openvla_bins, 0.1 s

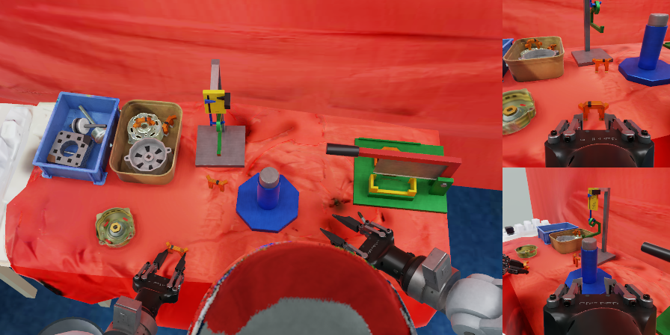R 150 107 1051, -70 -40 59, 67 -66 34, 35. L -154 176 1143, 27 -53 80, 95 27 -14, 34. Camera 1107, 0 -46 -89

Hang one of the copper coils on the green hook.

128 128 128 128 128 128 85 128 124 122 128 128 128 67
